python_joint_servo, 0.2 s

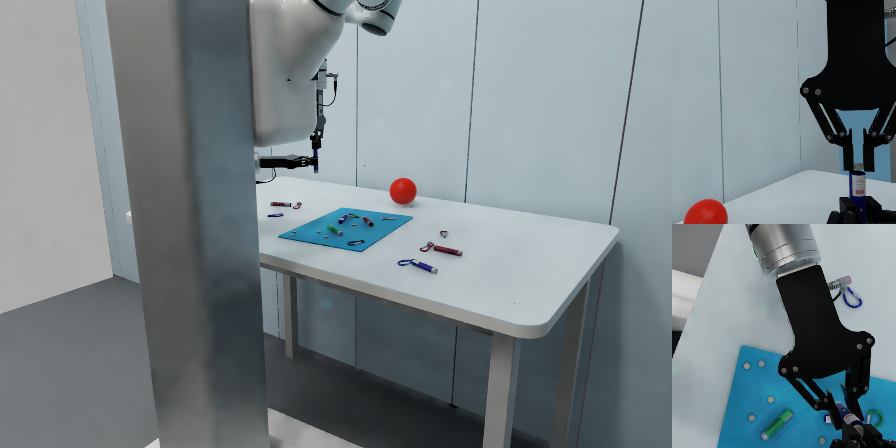R joints 97 116 -120 -61 -113 -97 149, 266 74 215, 0 0 -100, 94 33 0, 8. L joints 14 -119 102 48 43 77 -31, 263 82 173, 62 -78 0, -78 -62 0, 12. Camera -765 -737 390, 78 57 -28, 59 -81 -1
right.servo_j([1.684, 2.029, -2.093, -1.067, -1.973, -1.689, 2.604])
right.gripper.move(0.008)
left.servo_j([0.239, -2.071, 1.786, 0.830, 0.745, 1.341, -0.549])
left.gripper.move(0.012)

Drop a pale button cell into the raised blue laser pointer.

right.servo_j([1.685, 2.029, -2.095, -1.068, -1.976, -1.689, 2.606])
right.gripper.move(0.000)
left.gripper.move(0.000)
